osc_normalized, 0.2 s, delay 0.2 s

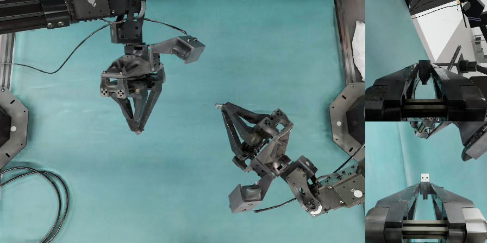R -15 -90 219, 76 64 -13, 31 -17 94, 13. L -30 77 220, -88 0 -48, -45 38 81, 16. Camera -154 4 794, 21 -1 -98, -2 -100 1

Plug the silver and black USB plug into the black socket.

[-0.027, 0.039, 0.048, -0.037, -0.125, 0.037, 1.00, -0.005, -0.043, 0.046, 0.051, 0.085, 0.197, 1.00]
